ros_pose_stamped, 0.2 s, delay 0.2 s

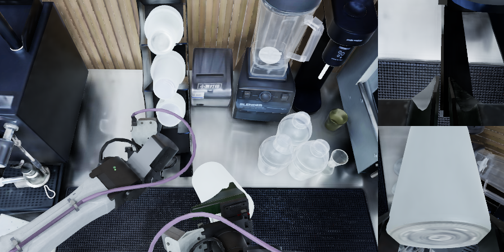R 144 -64 310, 75 22 -63, 61 15 78, 75. L 269 128 157, 61 3 -79, 6 -100 0, 9. Camera -3 4 948, 45 3 -89, 3 -100 -2
right_pose: {position: {x: 0.1437, y: -0.0642, z: 0.3095}, orientation: {x: 0.551, y: 0.714, z: 0.350, w: 0.252}}
right_gripper: {position: 0.0752}
left_pose: {position: {x: 0.2686, y: 0.1284, z: 0.1571}, orientation: {x: -0.946, y: -0.028, z: -0.322, w: 0.008}}
left_gripper: {position: 0.0094}

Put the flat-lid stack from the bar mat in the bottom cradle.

right_pose: {position: {x: 0.1439, y: -0.0643, z: 0.3098}, orientation: {x: 0.551, y: 0.714, z: 0.350, w: 0.253}}
right_gripper: {position: 0.0355}
left_pose: {position: {x: 0.2388, y: 0.1368, z: 0.1870}, orientation: {x: -0.952, y: -0.024, z: -0.305, w: 0.028}}
left_gripper: {position: 0.0320}
